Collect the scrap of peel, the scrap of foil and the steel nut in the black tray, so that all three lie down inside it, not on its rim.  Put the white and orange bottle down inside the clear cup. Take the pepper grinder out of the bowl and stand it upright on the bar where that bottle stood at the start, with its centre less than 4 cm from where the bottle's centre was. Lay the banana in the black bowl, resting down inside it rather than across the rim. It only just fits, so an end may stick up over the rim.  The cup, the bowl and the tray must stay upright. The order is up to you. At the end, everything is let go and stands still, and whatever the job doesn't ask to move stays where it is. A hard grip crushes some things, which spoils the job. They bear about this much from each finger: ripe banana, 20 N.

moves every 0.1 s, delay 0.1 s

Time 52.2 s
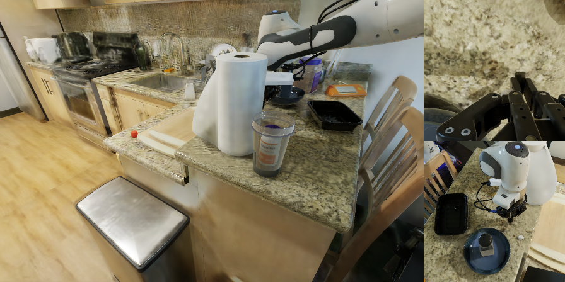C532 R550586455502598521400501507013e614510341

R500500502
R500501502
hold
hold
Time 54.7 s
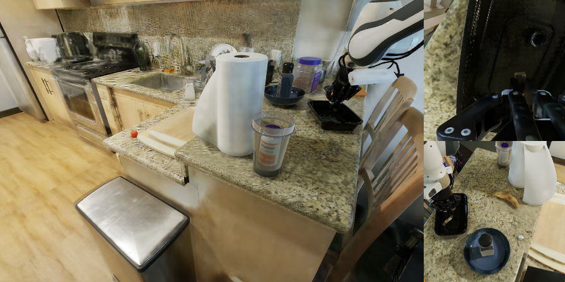C532 R616582435500598522400502492013e643476314

R495518508500497502490
R494516509500497502490
R495514510500497502490
R495512510
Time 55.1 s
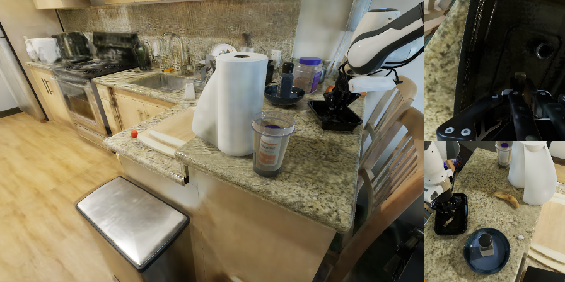C532 R616587434500598521400502491013e643476315

R495510510
R495506510
R495503510
R495501510
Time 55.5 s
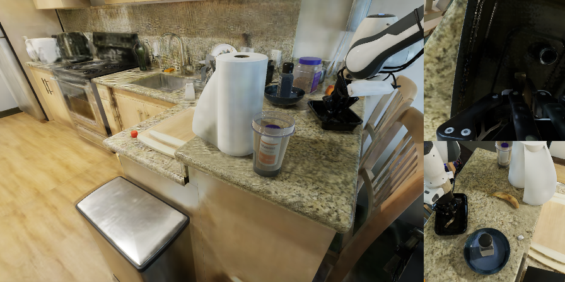C532 R616590434499598521400501490013e642477316

R495500510
R496500510
R496500509
R497500507
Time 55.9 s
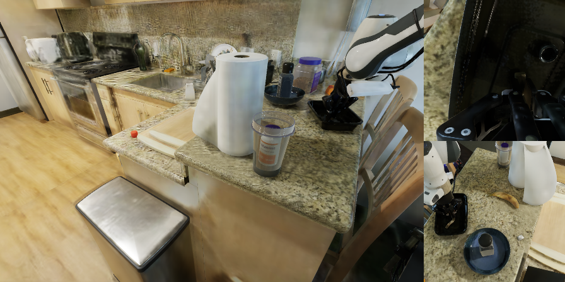C532 R615590435498598521401500489013e642477317

R498500504
R499500502
hold
hold
